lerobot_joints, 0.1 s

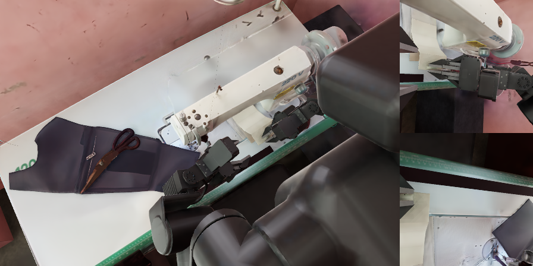R joints 6 -51 54 -136 23 47 42, 189 -78 72, 9 47 -88, 99 7 14, 9. L joints 40 25 -6 -141 -17 18 -68, 180 59 192, 6 -84 -54, -100 -7 0, 41. Camera 83 240 939, 25 -15 -96, -53 -85 0
{"right_j1.pos": 6.2, "right_j2.pos": -51.4, "right_j3.pos": 53.9, "right_j4.pos": -135.7, "right_j5.pos": 23.4, "right_j6.pos": 46.7, "right_j7.pos": 42.1, "right_grip.pos": 8, "left_j1.pos": 40.5, "left_j2.pos": 25.3, "left_j3.pos": -6.4, "left_j4.pos": -140.7, "left_j5.pos": -17.0, "left_j6.pos": 17.8, "left_j7.pos": -68.4, "left_grip.pos": 39}

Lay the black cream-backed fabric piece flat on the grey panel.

{"right_j1.pos": -1.5, "right_j2.pos": -48.1, "right_j3.pos": 56.1, "right_j4.pos": -146.0, "right_j5.pos": 25.9, "right_j6.pos": 61.9, "right_j7.pos": 55.6, "right_grip.pos": 0, "left_j1.pos": 40.5, "left_j2.pos": 25.3, "left_j3.pos": -6.4, "left_j4.pos": -140.7, "left_j5.pos": -17.0, "left_j6.pos": 17.8, "left_j7.pos": -68.4, "left_grip.pos": 38}
